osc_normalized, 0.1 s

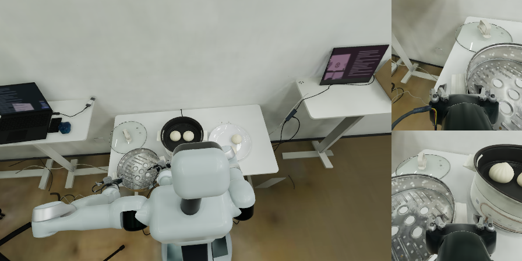R 419 172 71, 67 18 -71, 26 -97 -1, 73. L 358 484 48, 67 17 -72, 25 -97 0, 72. Camera -189 -23 1461, 52 -4 -86, -9 -100 -2

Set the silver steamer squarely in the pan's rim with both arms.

[0.035, 0.016, -0.048, 0.005, 0.007, -0.002, -0.51, 0.000, 0.000, 0.000, 0.000, 0.000, 0.000, -0.51]
